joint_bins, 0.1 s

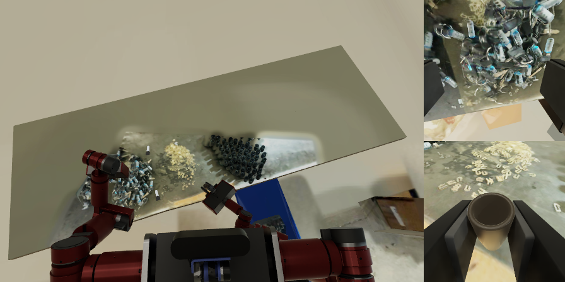R joints 98 -102 27 71 -31 -31 -142, 340 13 40, 62 61 -50, 70 -71 0, 23. L joints -114 -90 106 -117 -10 139 -23, 379 426 160, 1 -1 -100, 0 -100 1, 78. Camera 30 -2 1269, 42 -2 -91, -6 -100 0

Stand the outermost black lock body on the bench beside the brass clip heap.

127 128 128 128 127 129 129 40 128 128 128 128 128 128 128 254
